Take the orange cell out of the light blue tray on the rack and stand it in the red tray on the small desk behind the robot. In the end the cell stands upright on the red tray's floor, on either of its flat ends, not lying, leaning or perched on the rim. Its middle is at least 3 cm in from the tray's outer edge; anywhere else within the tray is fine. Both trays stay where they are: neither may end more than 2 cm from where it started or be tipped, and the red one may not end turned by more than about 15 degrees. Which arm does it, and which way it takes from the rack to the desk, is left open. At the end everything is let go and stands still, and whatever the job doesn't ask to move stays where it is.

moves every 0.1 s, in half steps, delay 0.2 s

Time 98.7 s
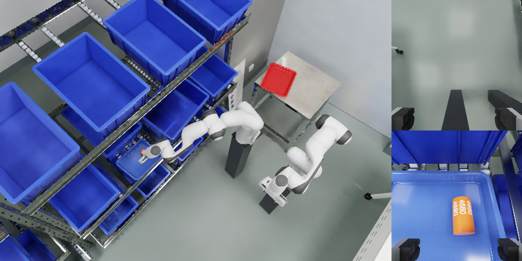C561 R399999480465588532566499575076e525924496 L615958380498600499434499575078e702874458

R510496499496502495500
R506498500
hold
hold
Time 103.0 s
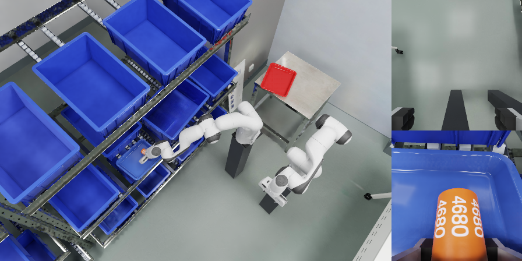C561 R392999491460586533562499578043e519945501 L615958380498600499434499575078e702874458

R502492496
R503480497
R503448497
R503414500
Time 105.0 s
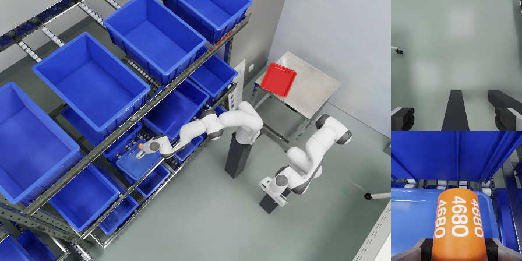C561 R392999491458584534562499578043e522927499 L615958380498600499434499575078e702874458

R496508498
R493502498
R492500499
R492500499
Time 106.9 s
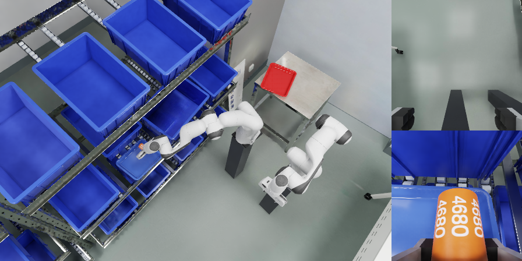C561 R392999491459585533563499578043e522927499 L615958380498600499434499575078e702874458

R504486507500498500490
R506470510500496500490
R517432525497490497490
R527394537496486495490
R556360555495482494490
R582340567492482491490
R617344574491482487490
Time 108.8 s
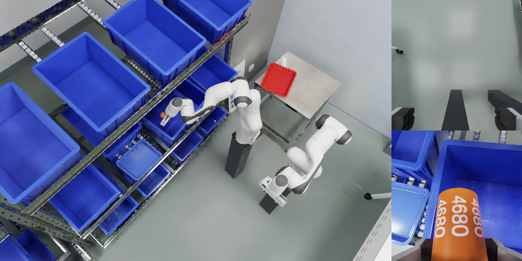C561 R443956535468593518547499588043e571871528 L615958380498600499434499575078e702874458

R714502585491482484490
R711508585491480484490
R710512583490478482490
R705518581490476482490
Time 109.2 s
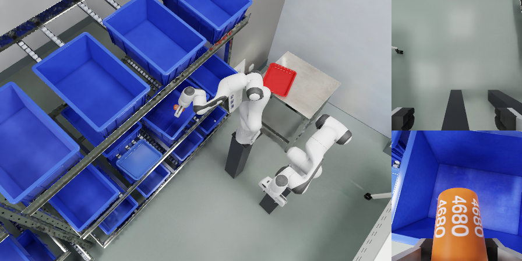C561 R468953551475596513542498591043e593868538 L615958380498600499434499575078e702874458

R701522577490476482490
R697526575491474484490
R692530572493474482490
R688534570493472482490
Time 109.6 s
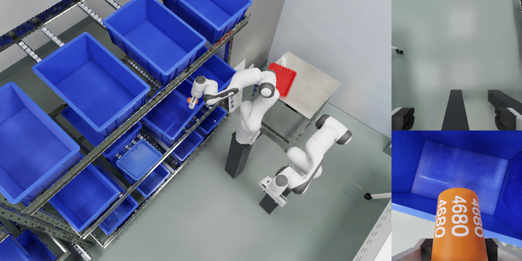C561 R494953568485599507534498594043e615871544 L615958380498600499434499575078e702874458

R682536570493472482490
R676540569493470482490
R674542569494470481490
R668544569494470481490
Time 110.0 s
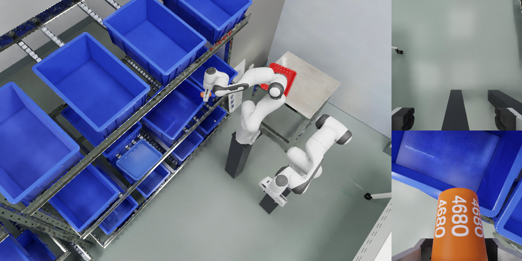C561 R520955585495600503523498597043e633878544 L615958380498600499434499575078e702874458

R664546567496472483490
R660548568497472481490
R655548569497472481490
R652546572499472480490
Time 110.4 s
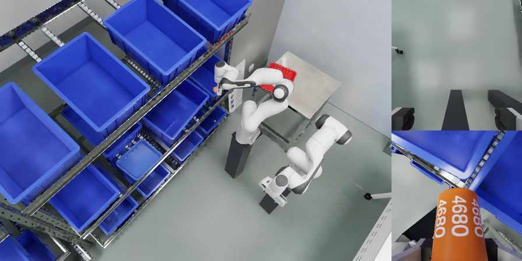C561 R546958601507600500512499599043e643883540 L615958380498600499434499575078e702874458

R649544575499472480490
R648544576499472480490
R646546577499474480490
R645550578500476479490
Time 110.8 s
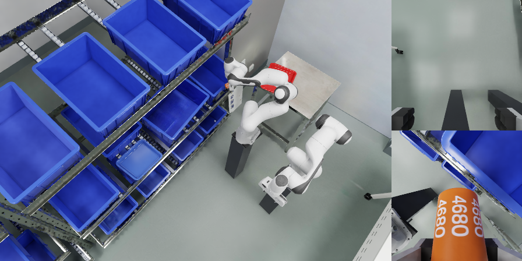C561 R571963616518598501501499600043e647886535 L615958380498600499434499575078e702874458

R643552580500476476490
R642556578499478474490
R639558581501480473490
R637562582502482472490
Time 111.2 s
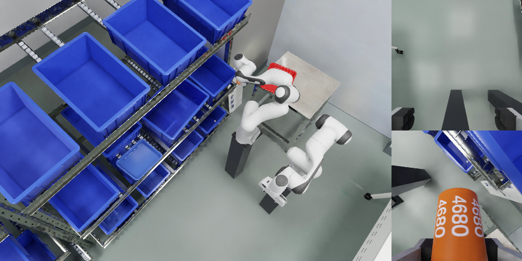C561 R596967631526596504492498600043e649888534 L615958380498600499434499575078e702874458

R636562584501484470490
R634566582501486470490
R629566584502488469490
R624570583501488467490
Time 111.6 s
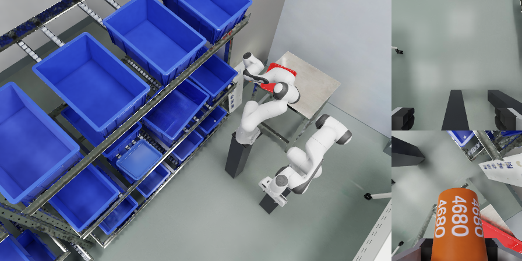C561 R622973644536593506488498599043e648887537 L615958380498600499434499575078e702874458

R622574582501490467490
R618582578501490467490
R615590578501492467490
R609602575501492467490
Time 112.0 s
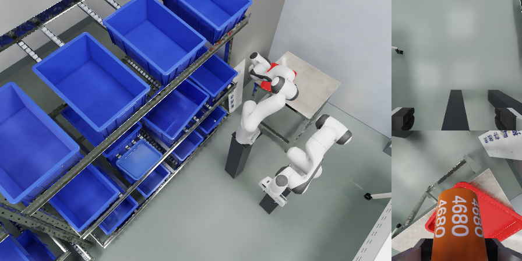C561 R647981657551586508488498599043e646887546 L615958380498600499434499575078e702874458

R602618575502492469490
R587636573503492473490
R574654571503492476490
R554660562500492479490
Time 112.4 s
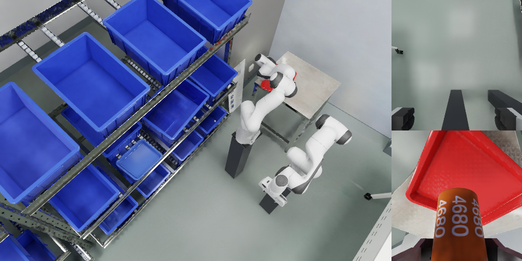C561 R673987667569572510487499599043e648893558 L615958380498600499434499575078e702874458

R538658557499492480490
R516642547500492484490
R501628541500492487490
R485606532498492491490
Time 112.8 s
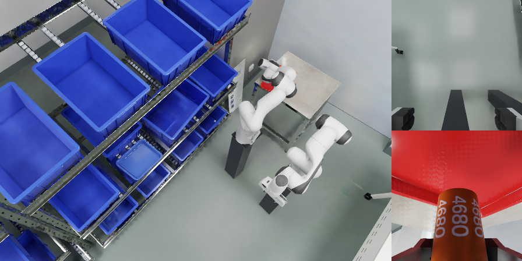C561 R689999675579561511487498599043e653905568 L615958380498600499434499575078e702874458

R471590525498490494490
R460576518497490497490
R452568512497490500490
R448564508497490503490
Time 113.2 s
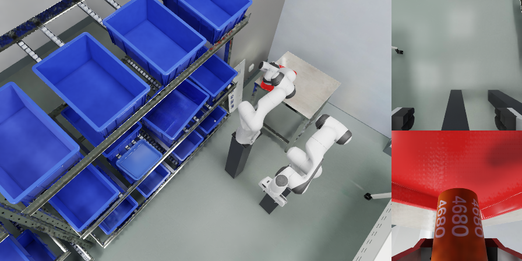C561 R695999679582555511487499599043e655914573 L615958380498600499434499575078e702874458

R447564506497490503490
R447566506497490503490
R446566505497490503490
R452560502497492503490
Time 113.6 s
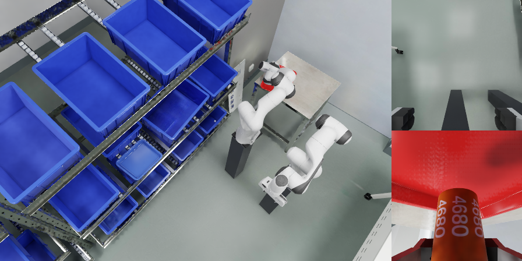C561 R696999679583555512487499599043e655915574 L615958380498600499434499575078e702874458

R465544499
R483520496
R499498496
R506488495
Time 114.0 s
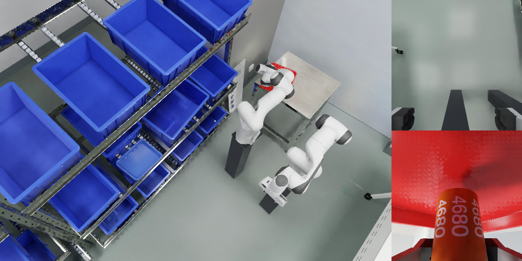C561 R689999681582556514483500599043e655918576 L615958380498600499434499575078e702874458

R507486496
R506486495
R506486495
R503488497
R500494497
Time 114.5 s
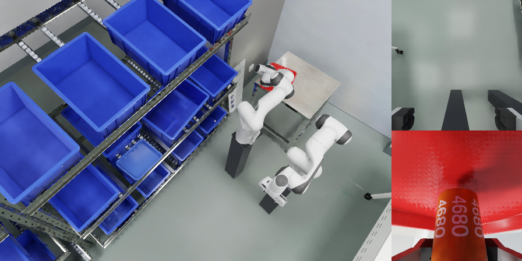C561 R689999680582556514483500599043e655919576 L615958380498600499434499575078e702874458

R495498497
R495502497
R495502497
R496502498
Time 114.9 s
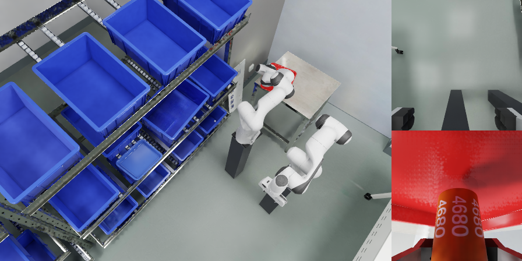C561 R690999680582555514483500599043e655918576 L615958380498600499434499575078e702874458

hold
hold
hold
hold
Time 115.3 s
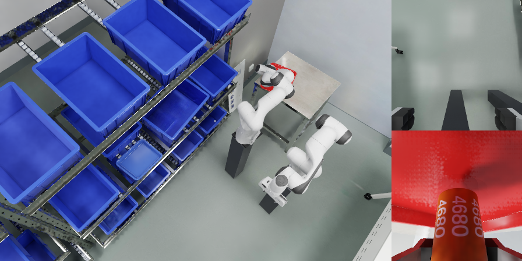C561 R689999680582555514483500599043e655918576 L615958380498600499434499575078e702874458

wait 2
R499506498
R499512498
R500516500
R500520500
R503526500
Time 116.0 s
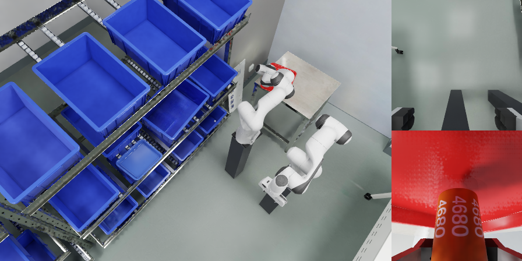C561 R689999680582556514483500598043e655918576 L615958380498600499434499575078e702874458

R503528500
R504534502
R504536505
R504540507
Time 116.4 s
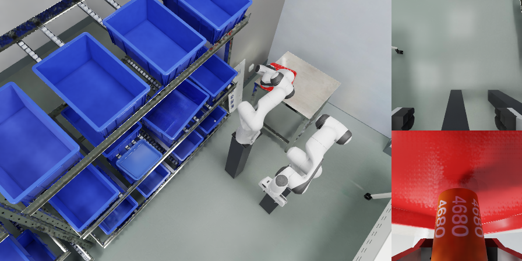C561 R689999679582556514483500598043e655918576 L615958380498600499434499575078e702874458

R502542509
R502544511
R502544514
R503538516
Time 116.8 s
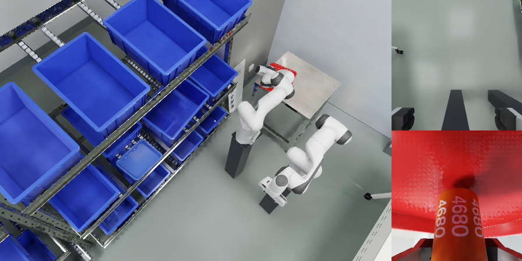C561 R689999678581557514483500599043e655919576 L615958380498600499434499575078e702874458

R504538517
R503538519
R504540520
R500500500500500500490
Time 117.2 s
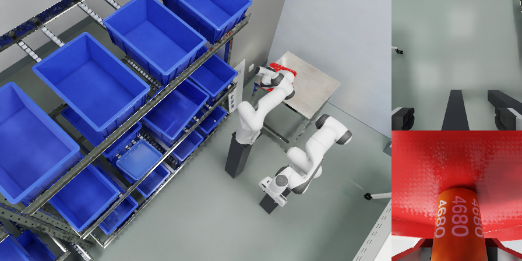C561 R689999677581557514483500599043e656920576 L615958380498600499434499575078e702874458

hold
hold
hold
R500500500500500500536
R500500500500500500536
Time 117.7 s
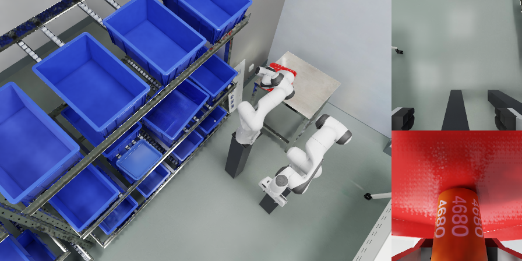C561 R689999678581557514483500599043e656920576 L615958380498600499434499575078e702874458

R500500500500500500534
R500502500500500500514
hold
hold
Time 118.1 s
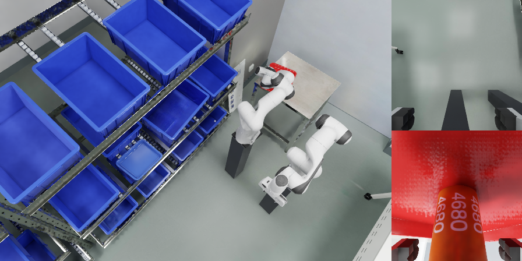C561 R689999678581556514483500598079e656920576 L615958380498600499434499575078e702874458

hold
R490490498
R483478496
R462450493
R447426488
R432404482
R424390476
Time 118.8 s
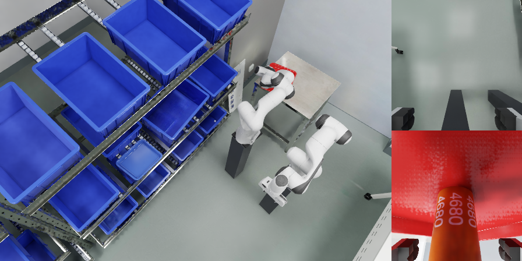C561 R686999678580557515482499598079e655917575 L615958380498600499434499575078e702874458

R431400475
R444414475496502495500
R465440478496502495500
R480462480
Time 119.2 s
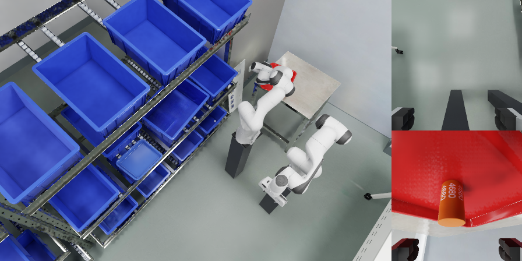C561 R674999677580558516482499598079e651907572 L615958380498600499434499575078e702874458

R493480485
R501492489
R502496493
R505496496
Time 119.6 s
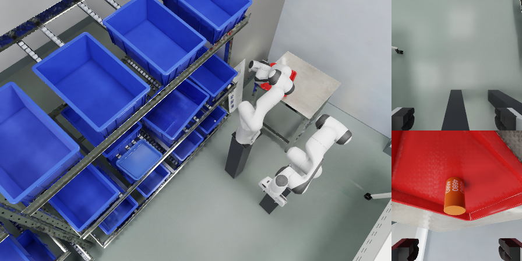C561 R670998675581557516481499598079e648901570 L615958380498600499434499575078e702874458

R503494497
R502494499
R500494500
R501496502
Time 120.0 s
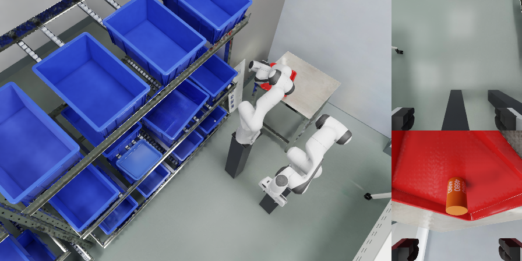C561 R671998674581557515481500598079e648901570 L615958380498600499434499575078e702874458

hold
hold
hold
hold
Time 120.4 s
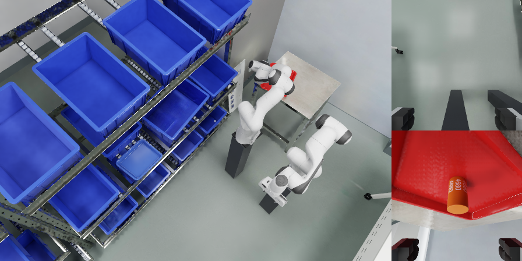C561 R671998674581557514483500598079e648901570 L615958380498600499434499575078e702874458

hold
hold
hold
hold
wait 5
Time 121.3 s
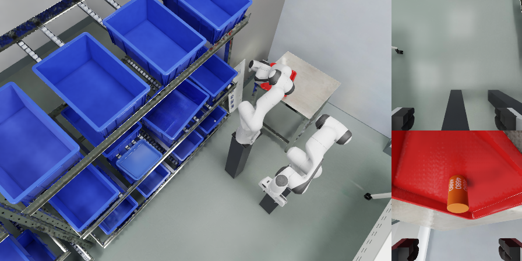C561 R671997674581556514483501598079e648901570 L615958380498600499434499575078e702874458

hold
hold
hold
hold
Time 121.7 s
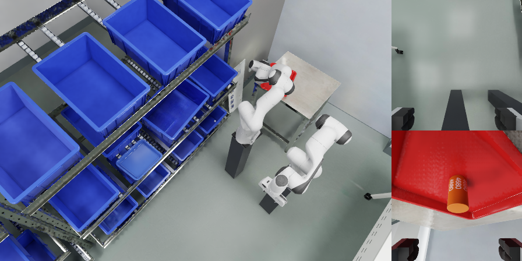C561 R671997674581556514483501598079e648901570 L615958380498600499434499575078e702874458

hold
hold
hold
hold
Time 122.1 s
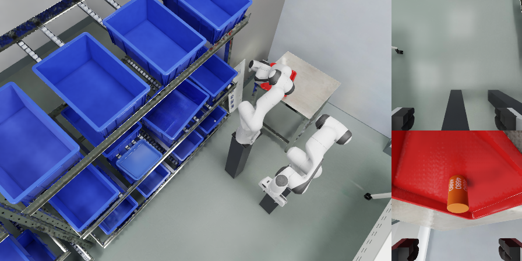C561 R671997674581556514483501598079e648901570 L615958380498600499434499575078e702874458

done
